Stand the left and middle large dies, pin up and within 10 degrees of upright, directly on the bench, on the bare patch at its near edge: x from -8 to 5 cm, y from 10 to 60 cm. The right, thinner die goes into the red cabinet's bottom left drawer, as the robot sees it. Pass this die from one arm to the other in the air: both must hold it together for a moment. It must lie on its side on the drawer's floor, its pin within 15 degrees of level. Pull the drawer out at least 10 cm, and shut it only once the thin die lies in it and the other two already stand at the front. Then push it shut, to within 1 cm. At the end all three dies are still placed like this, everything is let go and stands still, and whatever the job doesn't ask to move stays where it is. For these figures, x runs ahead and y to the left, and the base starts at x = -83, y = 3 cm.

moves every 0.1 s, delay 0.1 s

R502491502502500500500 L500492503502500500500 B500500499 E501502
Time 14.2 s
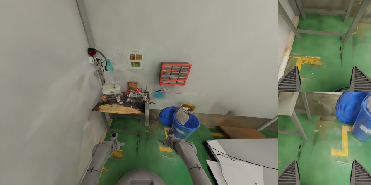C533 R564712349502586551600498498119e551610228 L445716343500588547600500499118e436610228 E500533

R504481505504501500500 L499483506503500500500
R507463509508501500500 L498467512506499500500
R509448511510502499500 L497454516509498500500
R510442511511502499494 L495446517511498500500
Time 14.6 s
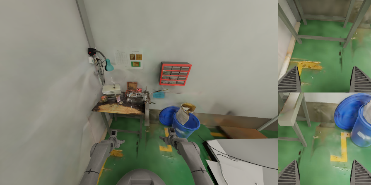C533 R566697354503580560600498497119e551609224 L444703348500584555600500500118e436609224 E500533

R512441511512502499494 L495445516511498500500
R512441511512502500494 L496445519511498499500
R510440513512502500500 L496445521510499499500
R509439514513501499495 L497448526509499500500
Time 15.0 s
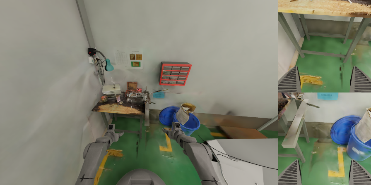C533 R571672360506569572600498494110e551608216 L442680356499574567600500502118e437609220 E500533

R510439515513501499500 L499451529509499500500
R511439514513502500500 L499454535509500499475
R510438515513502500500 L499456538508501499475
R509438515512502500494 L499460543507501500464
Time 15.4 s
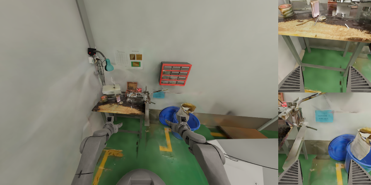C533 R575647366509554584600498491107e550607213 L442662368499566575600499502090e437609225 E500533

R510438515512502500494 L500462546506501500475
R510438515513501500495 L501464549505502500463
R510436516514501499500 L501464552505502500476
R508445514511502499500 L500470544504501500475
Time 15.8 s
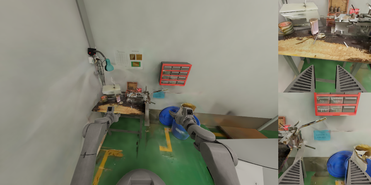C533 R579623371511539592599499489099e550607214 L442648387500560580600500500036e435610239 E500533

R507455511509501500500 L501476536504501499487
R505475506505501500500 L502487519502501499494
R501491503 L500494507
R500497501
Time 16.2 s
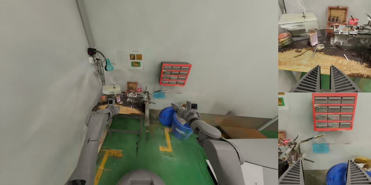C533 R580611374512532594599500488099e550607216 L442642396501558582600500500021e435609248 E500533

hold
hold
B505499500
B510499500
B515498500
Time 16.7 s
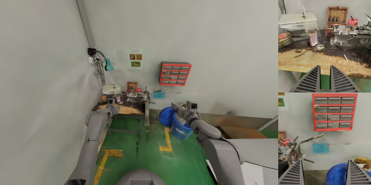C533 R581611374512531594599500487099e550607217 L442642396501558582600499499021e434609249 E500533

B519498500
B521497500
B521497500
B521496500
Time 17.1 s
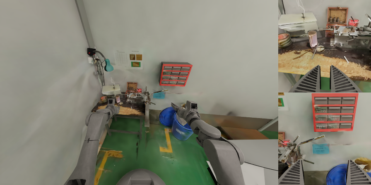C533 R582609379511531594599500488099e552606220 L443640399500558582600499500021e437607252 E500533

B521496500
B521496500
B521495500
B521495500
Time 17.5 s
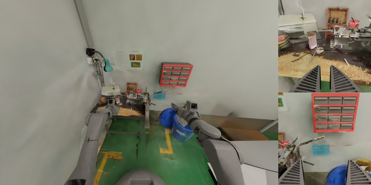C533 R581608379512531594599500488099e551605220 L442639400501558582600499500021e435606252 E500533

B521495500
B521495500
B522496500
B522496500
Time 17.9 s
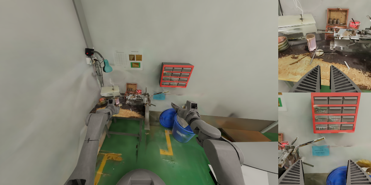C533 R581610379511531594599500488099e552606220 L442641399500558582600499500021e436608252 E500533

B522496500
B521496500
B521495500
B521495500
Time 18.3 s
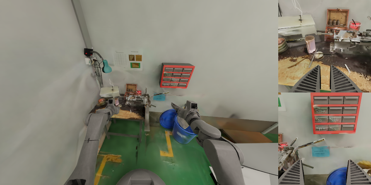C533 R583608380510531594599500489099e555605221 L444639399499558582600499501021e439606252 E500533

B521495500
B521496500
B521496500
B521496500
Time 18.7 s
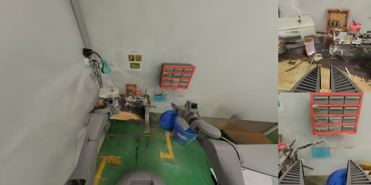C533 R582610377511531594599500488099e552607218 L443641398500558582600499500021e437608250 E500533

B522496500
B522495500
B522495500
B521495500
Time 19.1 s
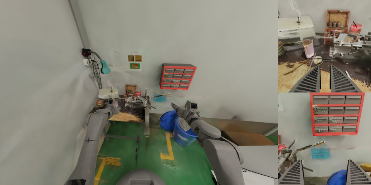C534 R581611377511531594599500488099e552607218 L442642397500558582600499501021e437609249 E500533

B521495500
B521496500
B521496500
B521496500
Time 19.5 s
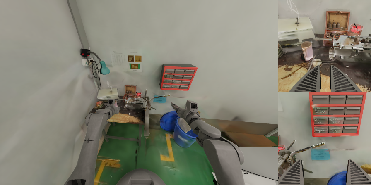C533 R583607377513531594599500487099e552604219 L444638400501558582600499499021e436606252 E500533

B521496500
B521495500
B521495500
B522495500
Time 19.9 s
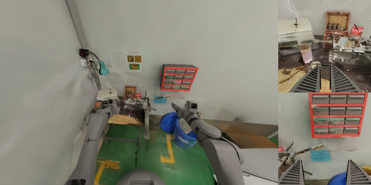C533 R585608378511531594599500488099e555604220 L446639399500558582600499500021e440606251 E500533

B522495500
B522496500
B521496500
B521496500
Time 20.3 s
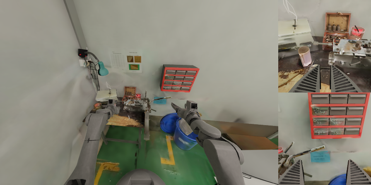C533 R582608378511531594599500488099e552605219 L443639399500558582600499500021e437607251 E500533

B521496500
B521495500
B521495500
B521495500
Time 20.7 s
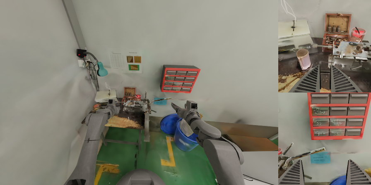C533 R584610380510531594599500489099e556606221 L444641399499558582600499501021e440608251 E500533

B521496500
B521496500
B522496500
B522496500
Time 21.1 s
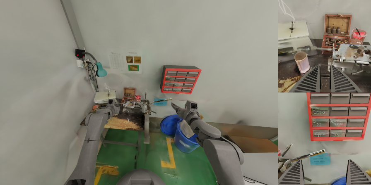C534 R579614377511531594599500488099e550610218 L440645397500558582600499500021e434612250 E500533

B522495500
B522495500
B521495500
B521495500
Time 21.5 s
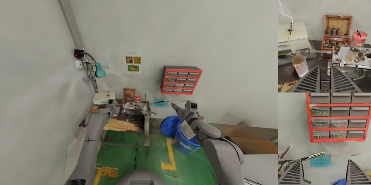C532 R583608379512531594599500488099e553604220 L444639400501558582600499500021e437606253 E500533

B521496500
B521496500
B521496500
B521496500
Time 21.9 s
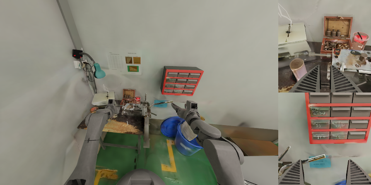C533 R581609379511531594599500488099e552606220 L442640399500558582600499500021e436608252 E500533

B521495500
B521495500
B521495500
B521495500
